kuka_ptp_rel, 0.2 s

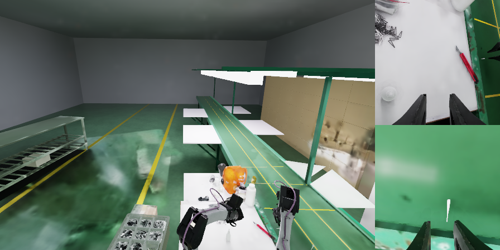R joints -36 122 84 -49 -2 52, 329 -460 12, 7 0 -100, -100 -4 -7, 20. L joints -57 84 63 -23 -11 -49, 257 -96 196, 55 -47 -69, -20 -87 44, 21. Camera -575 336 1035, 95 -15 -28, -16 -99 0

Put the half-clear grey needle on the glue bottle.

R: PTP_REL {A1 -0.04, A2 -0.27, A3 -0.29, A4 0.21, A5 -0.40, A6 -0.10}
R: GRIP(20.0)
L: GRIP(19.8)
